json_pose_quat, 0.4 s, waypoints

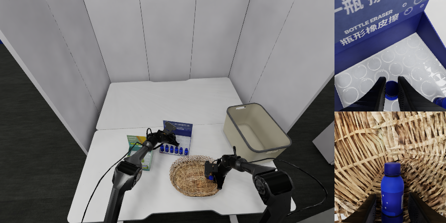R 286 -219 37, 3 15 -99, 97 -25 0, 37. L 544 -1 90, 48 -46 -74, -70 -71 -1, 15. Camera -90 43 994, 70 -1 -72, -5 -100 -3
{"right": {"position": [0.286, -0.219, 0.037], "rotation": [0.049, -0.787, -0.612, -0.060], "gripper": 0.037}, "left": {"position": [0.544, -0.001, 0.090], "rotation": [0.131, 0.863, -0.356, 0.335], "gripper": 0.015}}

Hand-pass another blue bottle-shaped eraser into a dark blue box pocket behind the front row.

{"right": {"position": [0.287, -0.215, 0.038], "rotation": [0.051, -0.785, -0.613, -0.066], "gripper": 0.038}, "left": {"position": [0.544, -0.001, 0.075], "rotation": [0.130, 0.865, -0.357, 0.329], "gripper": 0.000}}
